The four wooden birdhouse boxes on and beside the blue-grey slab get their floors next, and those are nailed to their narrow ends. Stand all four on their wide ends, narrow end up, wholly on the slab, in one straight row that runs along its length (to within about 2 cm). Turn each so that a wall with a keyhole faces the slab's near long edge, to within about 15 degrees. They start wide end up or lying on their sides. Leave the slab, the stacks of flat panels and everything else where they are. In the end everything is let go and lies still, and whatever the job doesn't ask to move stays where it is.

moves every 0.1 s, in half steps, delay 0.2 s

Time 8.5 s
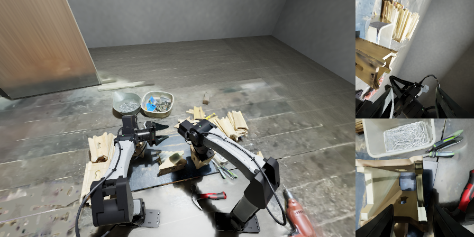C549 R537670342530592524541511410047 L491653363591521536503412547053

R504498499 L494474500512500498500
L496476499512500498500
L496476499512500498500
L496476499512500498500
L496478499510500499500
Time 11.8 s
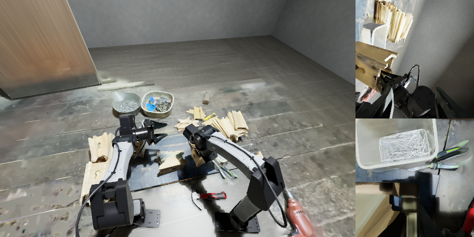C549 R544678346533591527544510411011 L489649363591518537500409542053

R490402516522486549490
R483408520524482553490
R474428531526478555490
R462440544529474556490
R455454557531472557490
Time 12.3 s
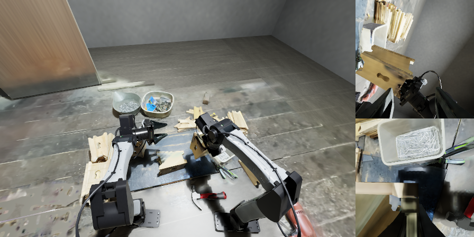C549 R545663347512593534543526413011 L489649363591518537500409542053

R452464560532470559490
R451472562532468559490
R447468563536466560490
R445460564541466560490
R445450564543468562490
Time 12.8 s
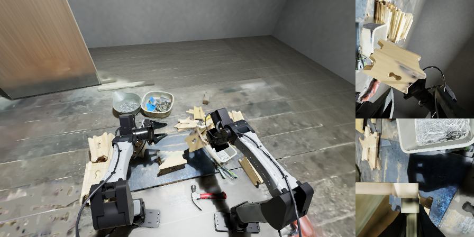C549 R543663354483590539539543419011 L489649363591518537500409542053

R445444564545468561490
R446440562548468562490
R449438557548466562490
R450436554547466560490
R452432552549466560490
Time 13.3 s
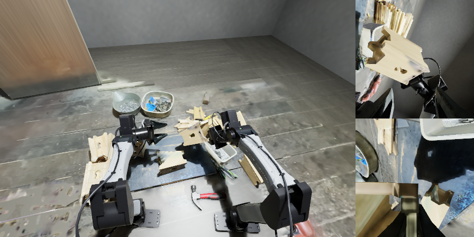C549 R539665362455578544530560426011 L489649363591518537500409542053

R451436550547464560490
R455440542544464559490
R457436537543464560490
R457426529542464558490
R457420522542462558490
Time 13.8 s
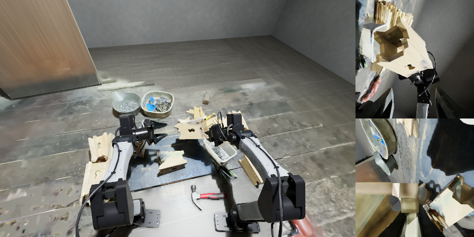C549 R535666369431556546517574435011 L489649363591518537500409542053

R458418514541462550490
R461422504539464542490
R466426498539468536490
R475434493535474529490
R476442491533474523490
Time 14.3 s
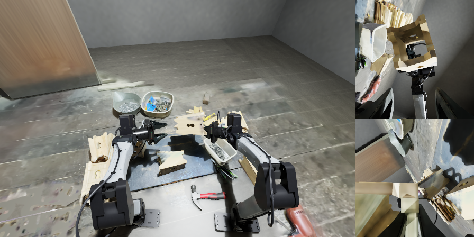C549 R530662375414532541504582443011 L489649363591518537500409542053

R475446489531476519490
R473448488533476517490
R481452487530478514490
R482456485527480512490
R486460483526482510490
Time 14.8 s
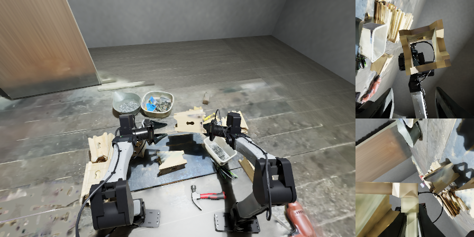C549 R527659376410522537499585448011 L489649363591518537500409542053

R489460485526484508490
R490464482523486507490
R490466482523486507490
R491468484521486506490
R492468488518490505490
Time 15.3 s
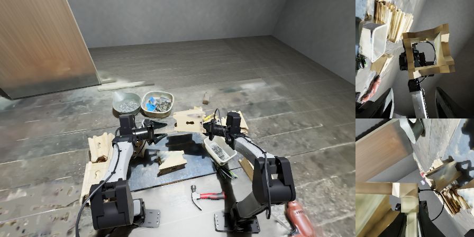C549 R526658376408519535498587450011 L489649363591518537500409542053

R496470493518494503490
R497476499513498502490
R500484500511500501490
R502488499506500500490
R502494499
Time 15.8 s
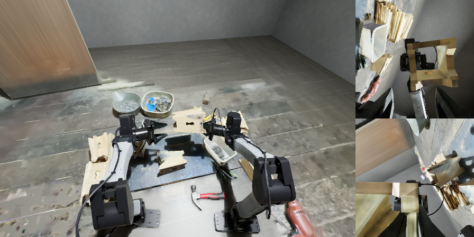C549 R525656374406514531499590456011 L489649363591518537500409542053

R502496499
hold
hold
hold
R503504501
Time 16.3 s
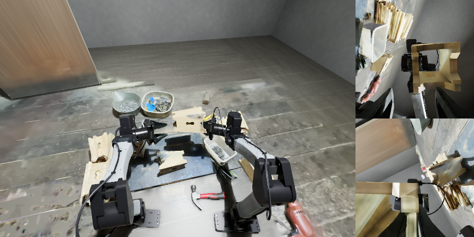C549 R525654374406513531498591458011 L489649363591518537500409542053

R503504501
R503504501
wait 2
L516502518494498506500
L531504536489498512500
L543506543489498512500
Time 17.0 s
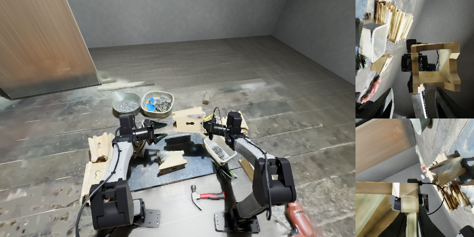C549 R525654374406513531499591458011 L489649364591518538501409543053

L552512536490498508500
L549528526490496503500
L548532524492496502500
L548532524
L549534522496498499500
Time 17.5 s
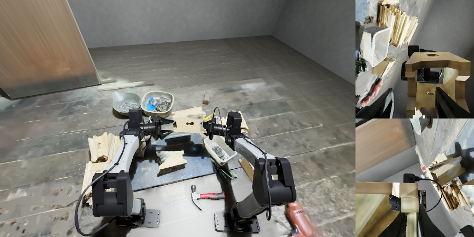C549 R525654374406513531499591458011 L498651370590525536506412546053

L542528518
L534520514499500498500
L521514508499500498460
L514512504499500498460
L509510501499500498466
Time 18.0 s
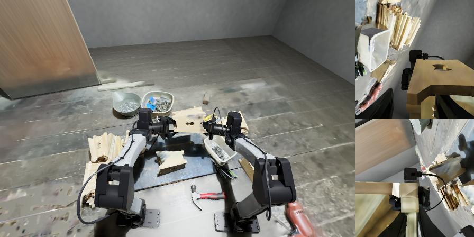C549 R525654374406513531499591458011 L506654373590526535507412547044

L508512499497500499486
L508512498500500500488
L507510496502500499488
R499498498502498499535 L505510496503500501488
R499498498502498499535 L504506494
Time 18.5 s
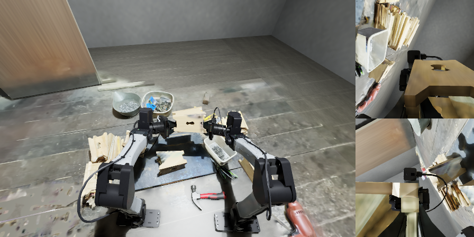C549 R525654374406514532498590457011 L507654374590525536506412548012

R500498494502496499527 L503504495
R502500493 L500496494
R517502486500496500500 L502490493
R531502479498494501500 L502490493503504497490
R558506471497496499500 L502488493503504497490
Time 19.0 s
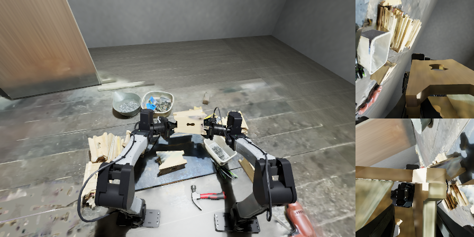C549 R525653373406512530500592461045 L507656374589527537507413548012

R576510467 L503490495
R585508470493502498500 L499496492507504502490
R584506475487504500500 L499500490508504506490
R560512485479506499500 L484506482509502516490
R539516490476508497500 L472508473512500525490
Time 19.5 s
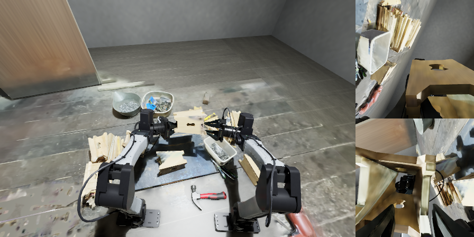C549 R538651369406512532500594465045 L507656374589527536507412547012

R510530491468508493500 L453504460514498537490
R496538493461510490500 L436494453517496545490
R480544496459512484509 L424484449516496549490
R470548497458514480509 L421480446515498554490
R465552495457512478511 L419482440512502555490
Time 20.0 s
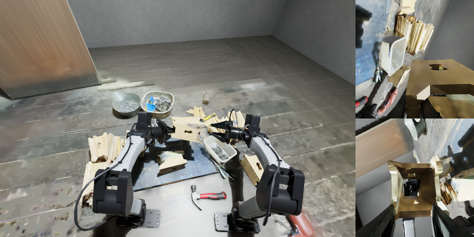C549 R544653368408518535501590456047 L501661368583541538524413544012

R469552495455514479507 L416486435507504554490
R483542499463514483500 L438490446503504541490
R485542499463514483507 L438490445500504540490
R484542497461512483506 L437486441499506542490
R486536496465510484500 L442480450501504535490
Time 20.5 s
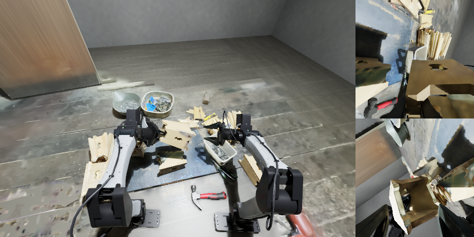C549 R537659367412534533510581442061 L486658361567562542549421538012

R484540495463510483507 L436474445502504537490
R484550495458512482507 L433476438500506540490
R485550494461510483500 L442480443498506534490
R484556495458512482506 L438480440498506539490
R483560493455514479506 L435484435497508541490
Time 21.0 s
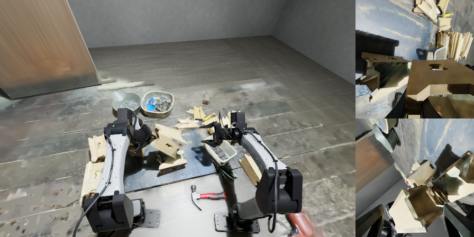C549 R532661365416545530515574434071 L474656353551575541567435536012

R485554494458512482500 L445484442497506535490
R485554492458512480507 L438486440498506539490
R484558490457514476507 L435488437497508543490
R486554490460512479500 L445490446497506535490
R485556486459512478507 L439494448498506539490
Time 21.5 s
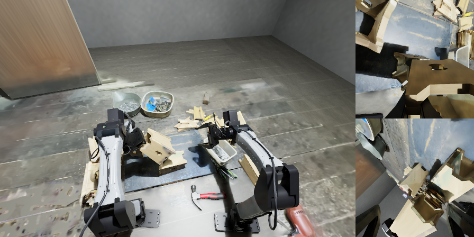C549 R528665364420554526519564426079 L464655347536584539580450534012

R487560485458514476506 L431502449497506543490
R489554487462514479500 L442502456497504537490
R487558481459514478507 L436516458494504540490
R489560480458514474507 L432532459490504541490
R493554484463512476500 L443532466490500533490
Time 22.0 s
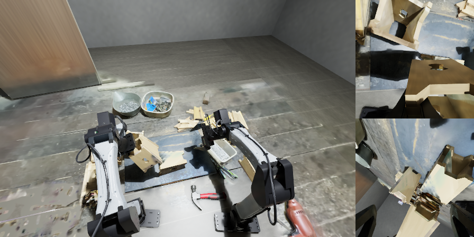C549 R523669363426564520524552418088 L451654340516590540590470531012

R491558478460512475500 L447540479493502536490
R491560473458514474500 L451548491497504541490
R486564469455514471500 L461564496496506539490
R485566467454514469500 L470564504497508537490
R497558472459514471500 L478540511500506527490
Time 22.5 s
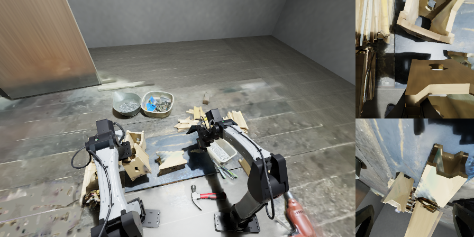C549 R518674360434574512526538411094 L442664334497594533595493529012

R501556472462514473500 L483530512504504520490
R503554472464514474500 L487524511505500515490
R499554471464512474500 L491526505504500513490
R502548474467510477500 L492516502503500510490
R505544477470510478500 L492512501502498508490
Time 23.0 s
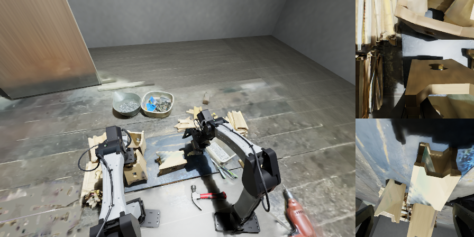C549 R514679357441581503527523407094 L440675335488594532597505523012

R507542477472510478500 L490510501504496505490
R507542475472510478500 L493514498502496506490
R504544473472508478500 L494514496
R510542478474508479500 L494508496
R510540478475508481500 L492506496
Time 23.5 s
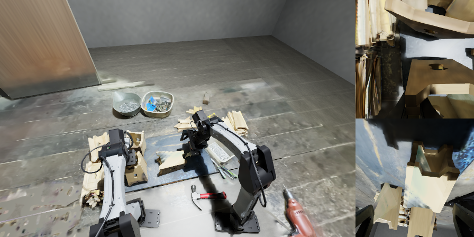C549 R511681355445583499527516405094 L440679335487594532597506522012

R507540477475506481500 L492506496
R505538477477506480500 L494506496
R508536479477506482500 L494502496
R513534481479508482500 L494498496
R518534484480508483500 L492496496
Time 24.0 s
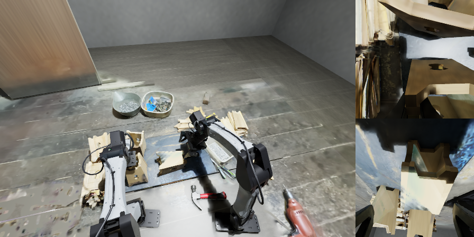C549 R509682354447584495528512405094 L440681335486594532597507522012

R516532484480508483500 L494496496
R516532484480508483500 L494496496
R514528485482506485500 L494498496
R512518486488504489500 L497500497
R507506489494502494500
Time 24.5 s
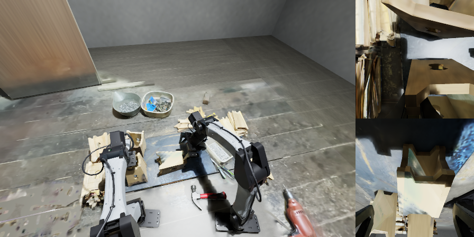C549 R510685354450586492526506404094 L440681335485593533597508522012

R503500495
hold
hold
hold
hold
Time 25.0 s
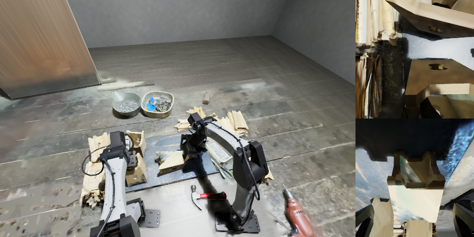C549 R511687352454588489525501403094 L439681334484593533597509524012

R492514496501500504500 L500506500
R484526490502500508500 L500512500
R484540488502500508500 L500514500
R482542489502500508500 L500512500499500498490
R481536500504500507500 L499504503500500500540
R480538504504502507500 L499504503500502500540
R482544502502502508500 L501504497497502499531
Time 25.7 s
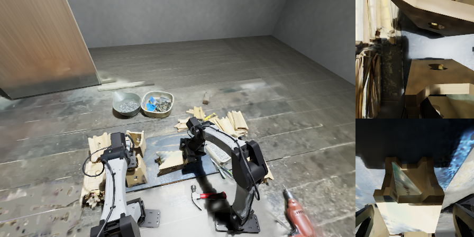C549 R510693350454588488525500403094 L440683334484593532597508524016

R483552499 L503506491
R485554499 L507496483495500497500
R483550499499500504500 L509484476493500498500
R486542496 L514468464491500497500
R488538495 L516452459491500497500
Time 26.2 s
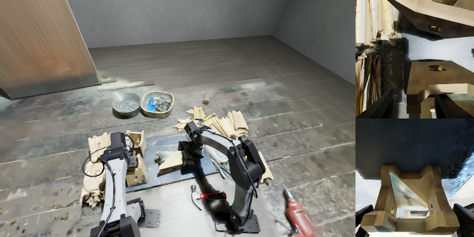C549 R508700349453588489524501403094 L440682334484593533597508524051

R492528494 L516430459495500497500
R493520498 L517420456496502499500
R495514497 L515434470496502499500
R497514497 L515452482495504497500
R498514494498498501460 L513484506492508496500
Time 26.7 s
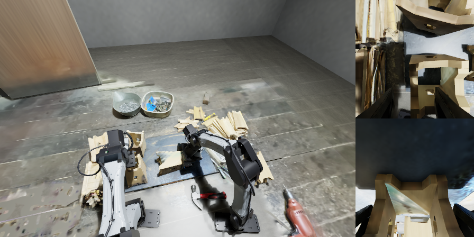C549 R506705349452587490524502403094 L442670330484592535597508524051

R499514492498498501460 L512498525492510496500
R499514492498498501460 L515504546493514498500
R499514492498498501460 L515504558496516499500
R501510491498498501460 L513496567502516499500
R503504489 L515492571506516500500
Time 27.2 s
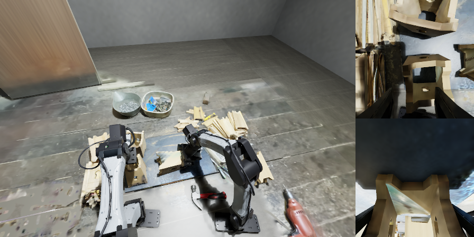C549 R506705350452587490524502403082 L445667333487593534598508518051

R503496489 L515488567509514501500
R503488489 L518490561506514500500
R503482491496498499490 L515494552504512501500
R501482491 L507494535502508499500
R502474493498498501490 L505494530503508501495
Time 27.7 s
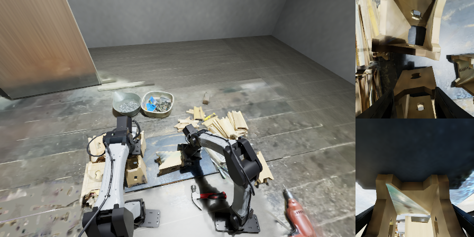C549 R506705350452587490524502403082 L448668345489593535599508510051

R501466496 L507494527502508499495
R499462498501496502490 L509494529502508499500
R498456501 L509496529502508499500
R495452504506496504490 L509496527502508499500
R492448509508494506490 L509496527502508499500
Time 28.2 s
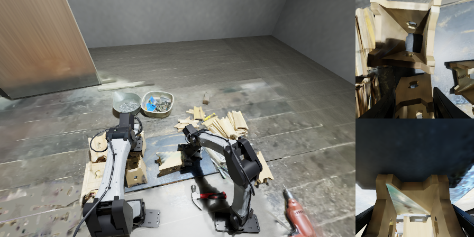C549 R507705348453588488525499403082 L449668349490593537599508507047

R491448511511494507490 L508494525502508499500
R490450514511496509490 L506494519502506499500
R489454512511496509490 L504494513500506500500
R491456511511496509490 L503494510
R491456511511496509490 L503494510
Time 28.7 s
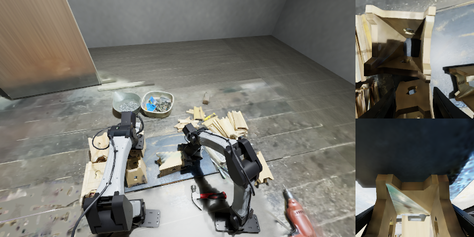C549 R507704348455588486526498403082 L450669352491592538600508506047

R491454511509496510490 L502496508
R491456511509498510490 L502498506
R490464509509498508490
R495480504504500505490
R498496501
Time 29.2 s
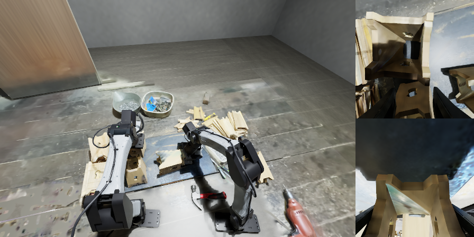C549 R506700349453588489527502404082 L450668354491592538600508504047

hold
L501502496
R497504499 L501502496
R498504501
hold
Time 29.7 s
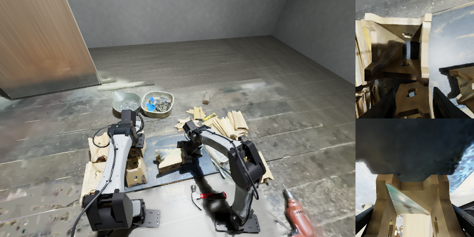C549 R506698349452587490527504404082 L450668354492592538600508503047

R501504502
R500504500
R498504501
R498504501
R497490503507492502490 L506502519502504499500
R496476506516486505490 L512504538503506501500
R492470507526476508490 L517506551504508501500
R491464505535470510490 L517504558507508502500
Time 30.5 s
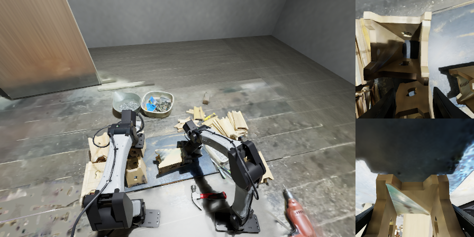C549 R505697349451587490528505404082 L450668354492593537600508502047

R489458506540464512490 L510498551509506501500
R489458504544460513490 L507494546509506501500
R490468501545460510490 L502492533509504501500
R491476497545460510490 L501494523507502502500
R489476497545458510490 L501494515506502500500
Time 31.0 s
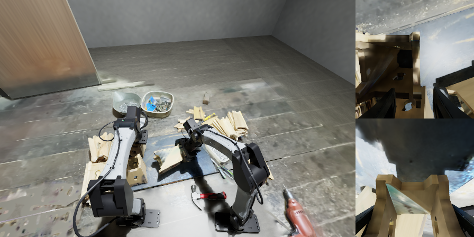C549 R504692351448585496544523413082 L453670361494593537600508498047

R486472502545458510490 L500494513506502500500
R484468507548458512490 L500494513
R483466506549458514490 L500494513
R482466504547458514490 L499496511
R480462502547456514490 L501496508
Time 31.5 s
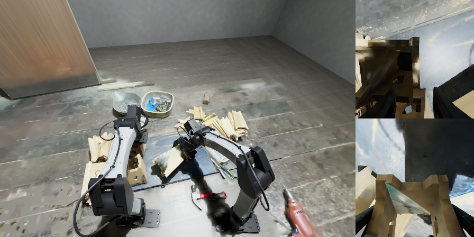C549 R502688351443582502560543433082 L453670363494592538600508497047

R478460505547456516490 L499498504
R478460503547456516490
R478458503548458518490
R478458503548458518490
R475460502548458518490
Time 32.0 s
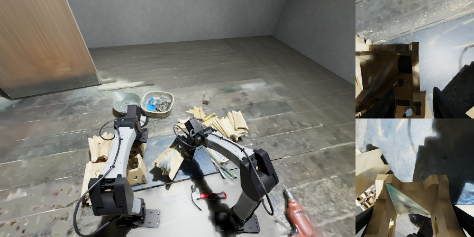C549 R500684351437578505570559461082 L454670364494591540600508496047

R475460502550458517490
R475460500550458517490
R474460498550458517490
R471458495552458519490
R470460493552458519490
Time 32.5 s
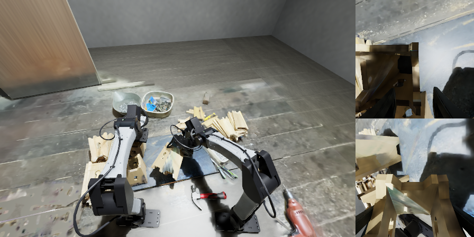C549 R497680352430571506571570492082 L454669364494591540600508496047

R470460491552458519490
R470458493552460519490
R470460493553460521490
R470460491553460521490
R469460489553458521490
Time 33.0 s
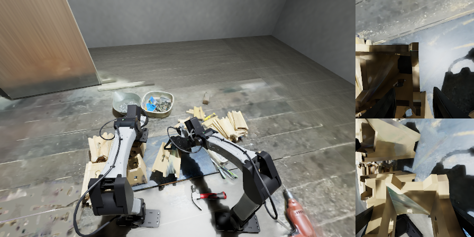C549 R493676351424565504564573525082 L454669364494591540600508496047

R469458489553458521490
R468460487553458521490
R467460490551458521490
R467462490551458521490
R465464490551458521490
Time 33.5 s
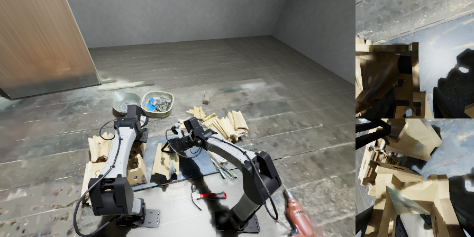C549 R489673349419558501549567556082 L454669364494591540600508496047

R464468493553458521490
R462470493553458521490
R463476495553458521490
R465480495552460519490
R466484492552460519490
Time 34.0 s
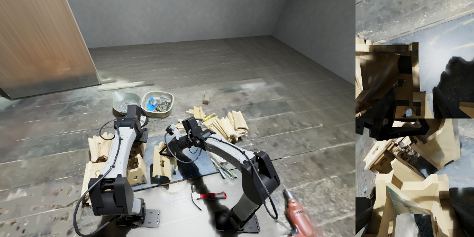C549 R485670346415552494527554580082 L454669364494591540600508496047

R465486490553460521490
R467490490551460521490
R469494489551460521490
R469498489551462521490
R468500487551462521490
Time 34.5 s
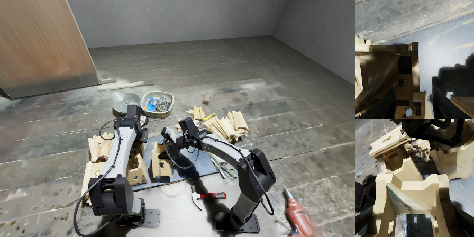C549 R481670344414549488506535593082 L454669364494591540600508496047

R471504488545466521490
R474510490540470521490
R479518492533476517490
R483524493526482515490
R487526492516488512490
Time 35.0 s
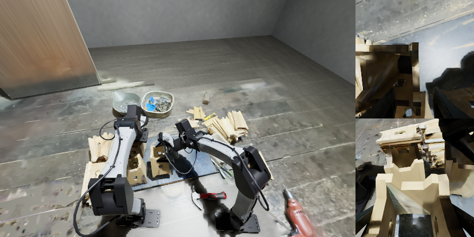C549 R477672341413546481484510598082 L454669364494591540600508496047

R491530492511492507490
R492526494506494506490
R492524494506494506490
R492526494504496505490
R494522494504496505490
